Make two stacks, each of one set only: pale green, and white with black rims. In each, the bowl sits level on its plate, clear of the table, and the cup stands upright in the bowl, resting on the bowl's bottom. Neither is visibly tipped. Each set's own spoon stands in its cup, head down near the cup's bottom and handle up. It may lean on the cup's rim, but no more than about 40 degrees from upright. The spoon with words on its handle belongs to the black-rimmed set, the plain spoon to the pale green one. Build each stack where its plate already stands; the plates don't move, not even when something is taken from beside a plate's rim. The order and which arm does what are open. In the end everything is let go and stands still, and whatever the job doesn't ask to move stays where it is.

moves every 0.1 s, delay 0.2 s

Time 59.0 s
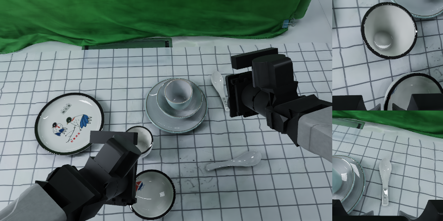C563 R548655333483571568597499525045 L481663278522591535598481488020

hold
L500500500500500500480
L500500500500500500480
L500500500500500500492
L500499500500500500493
L500499500500500500493
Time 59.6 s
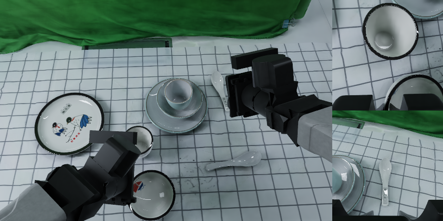C563 R548655333483571568597499525045 L480663278521591535598482488007

L500500500500500500493
L500492500
L500483500
L495470499
L491456501
L481453504503500498493
L472455503504500497493
L466464499502501498493
L463474501500503499493
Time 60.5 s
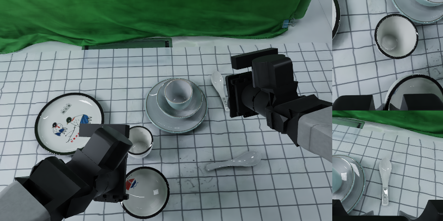C563 R548655333483571568597499525045 L475654279519592535598483491007

L465478508500505499493
L466480514501506498493
L469481520502506497493
L473483524503507497493
L475486527503508497493
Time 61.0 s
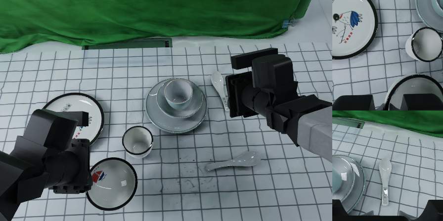C563 R548655333483571568597499525045 L458649282516592535599485496007

L476490530502508497493
L477491532502508497493
L478491534503507498493
L480492537504507498493
L482494539504506497493
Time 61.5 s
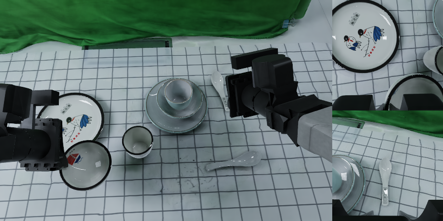C563 R548655333483571568597499525045 L443647292517593533599484495007

L482495541505506497493
L485497544505505497493
L488496544506505498493
L492495541506504498493
L495494535506504498493
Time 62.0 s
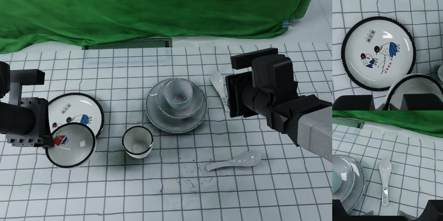C563 R548655333483571568597499525045 L433650305518593531598483493007

L497494529505503497493
L498494525505503497493
L499494522504502497493
L500493520504502498493
L501492519505502498493
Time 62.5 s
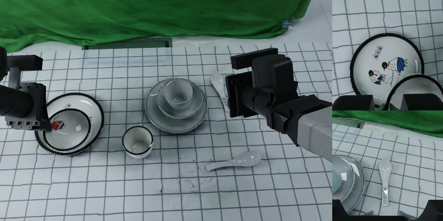C563 R548655333483571568597499525045 L429652314519593532598483491007

L501492517504502498493
L501493517504501498493
L500493518504501498493
L501493514504501498493
L502492512504501498493
